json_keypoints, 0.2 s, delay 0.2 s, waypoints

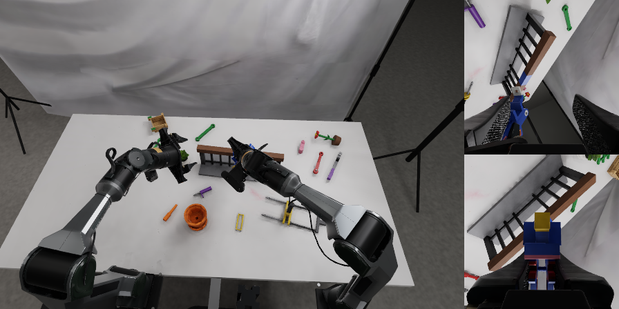R 371 -1 228, 64 14 -76, 47 71 53, 23. L 360 180 255, 64 -43 -63, 76 41 50, 74. Camera -98 10 910, 57 4 -82, 6 -100 0
{"right": {"points": [294.4, -17.5, 319.0, 360.6, -15.6, 216.7, 380.7, 14.5, 239.2]}, "left": {"points": [282.4, 231.9, 331.0, 395.3, 199.5, 278.1, 323.8, 161.1, 231.7]}}

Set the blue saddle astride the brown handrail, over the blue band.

{"right": {"points": [327.3, 16.4, 296.9, 424.4, -1.4, 227.4, 428.8, 25.9, 232.1]}, "left": {"points": [307.1, 260.0, 331.7, 403.4, 200.6, 269.9, 324.8, 149.1, 268.5]}}
